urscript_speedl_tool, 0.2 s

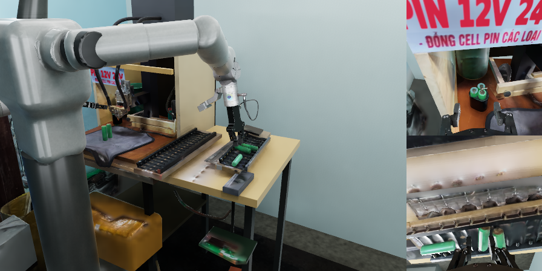R 127 458 1124, 17 98 -13, 59 0 81, 27. L -459 408 1413, 55 34 76, 81 0 -59, 56. Camera 515, 0 36 93, 100 0 0

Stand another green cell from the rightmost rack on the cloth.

speedl(in_tool([-0.005, -0.005, 0.050, -0.02, -0.02, 0.06]), a=5) # right
rq_move(157) # right
speedl(in_tool([0.000, 0.000, 0.000, 0.00, 0.00, 0.00]), a=5) # left
rq_move(51) # left
